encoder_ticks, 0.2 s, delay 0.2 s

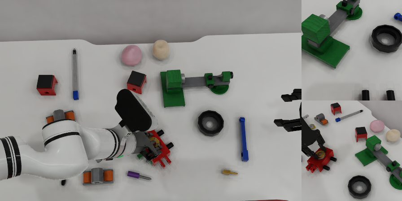R joints 34 50 -161 -72 -9 -42 71, 359 -273 190, 31 60 -74, 89 -45 0, 60. L joints -45 -97 155 79 133 30 -196, 344 21 58, 27 -45 -85, -85 -53 1, 36. Camera 95 37 796, 45 -2 -90, -5 -100 0
2436,2615,219,1230,1946,1565,2856,60,1531,947,3813,2948,3567,2390,-187,36

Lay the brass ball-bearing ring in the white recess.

2436,2615,219,1230,1946,1565,2856,60,1372,883,3788,2839,3399,2563,-135,31
